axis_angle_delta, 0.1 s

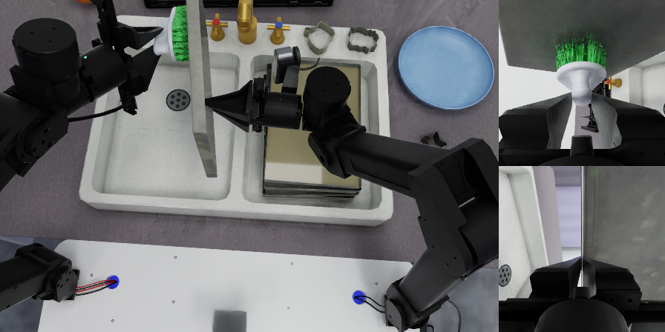R 292 48 192, 5 100 -1, 1 1 100, 2. L 348 126 280, 77 -52 -37, -46 -4 -89, 23. Camera -14 -32 816, 31 2 -95, 7 -100 1

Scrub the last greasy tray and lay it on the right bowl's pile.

right position: -0.3 0.1 0.0; rotation: -0.16 -0.09 0.98 1.0; gripper: 0.0
left position: 0.0 1.7 1.2; rotation: -0.32 -0.82 -0.46 3.1; gripper: 0.0
